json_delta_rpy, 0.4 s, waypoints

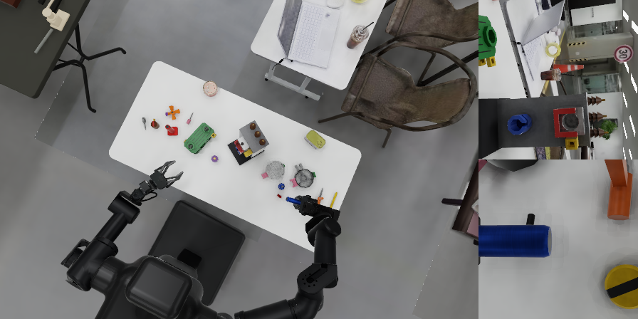R 478 -362 65, -1 31 -95, -98 -17 -4, 24. L 370 216 147, 89 -45 -8, -46 -88 -9, 54. Camera 423 -72 1383, 9 4 -100, 45 -89 0

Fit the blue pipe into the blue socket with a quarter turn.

{"right": {"position": {"x": -2.5, "y": 15.3, "z": 10.9}, "rotation": {"roll": 9.2, "pitch": 7.1, "yaw": -8.7}, "grip": 0.11}, "left": {"position": {"x": -16.6, "y": -59.1, "z": 27.3}, "rotation": {"roll": 5.6, "pitch": -3.1, "yaw": -12.8}, "grip": 0.35}}
